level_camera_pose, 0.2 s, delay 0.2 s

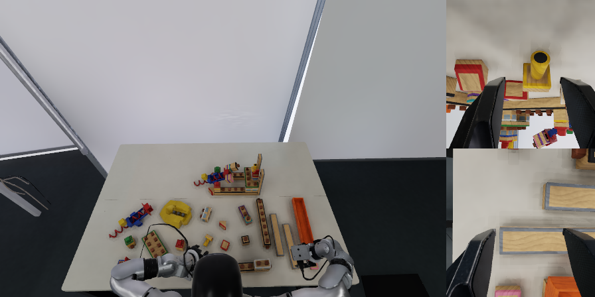R 286 928 259, -45 89 7, -8 -12 99, 48. L -87 970 303, 34 76 56, -87 3 49, 42. Camera 1015, 0 74 67, 100 0 0
R572732315455589507492488599048 L478742326534576556413503549042

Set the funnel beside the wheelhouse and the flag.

L477742327532575558412500548041
